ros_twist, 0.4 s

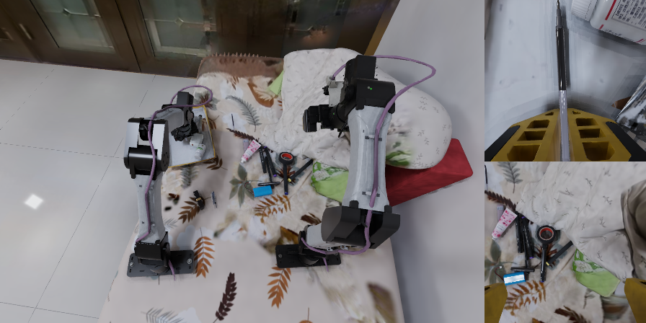R 283 -275 317, 48 -1 -88, -1 -100 0, 94. L 510 192 21, 40 16 -90, 37 -93 0, 5. Camera -179 -8 868, 54 -3 -84, -5 -100 0

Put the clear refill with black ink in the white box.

right_twist: {linear: {x: 0.000, y: 0.000, z: 0.000}, angular: {x: 0.00, y: 0.00, z: 0.00}}
right_gripper: {position: 0.094}
left_twist: {linear: {x: 0.000, y: 0.000, z: -0.002}, angular: {x: 0.00, y: -0.01, z: 0.00}}
left_gripper: {position: 0.000}
